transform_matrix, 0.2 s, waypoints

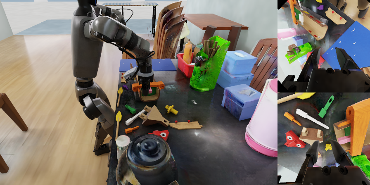R 155 -314 114, 3 -3 -100, 58 81 0, 30. L 247 152 185, 13 -59 -80, -16 78 -60, 40. Camera -124 -886 519, 33 78 -54, 92 -39 0
right matrix: -0.814 0.580 0.031 0.155 0.579 0.815 -0.027 -0.314 -0.041 -0.004 -0.999 0.114; gripper: 0.030
left matrix: -0.978 -0.164 0.130 0.247 -0.209 0.780 -0.589 0.152 -0.005 -0.603 -0.797 0.185; gripper: 0.040

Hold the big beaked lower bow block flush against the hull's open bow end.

right matrix: -0.767 0.642 0.006 0.147 0.642 0.767 -0.020 -0.325 -0.018 -0.011 -1.000 0.097; gripper: 0.031
left matrix: -0.978 -0.163 0.128 0.247 -0.208 0.782 -0.588 0.152 -0.005 -0.602 -0.799 0.185; gripper: 0.041
